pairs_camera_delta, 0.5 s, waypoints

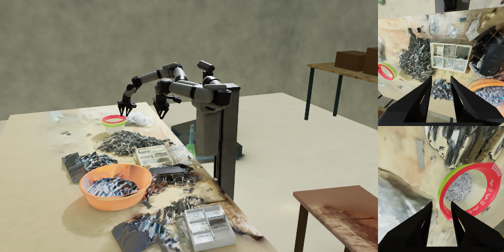R -449 -77 2313, -18 97 19, -74 -1 -67, 39. L -154 -58 1817, -7 84 54, 33 53 -78, 39. Base. Camera 834, 0 -94 -34

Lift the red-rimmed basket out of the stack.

R: position x=-1 y=+7 z=+1 rotation rx=+0.1 ry=+0.1 rz=-0.1 grip=+1 | L: position x=+0 y=+0 z=+0 grip=+1 | base forward=+0 left=+0 turn_left=+0.0
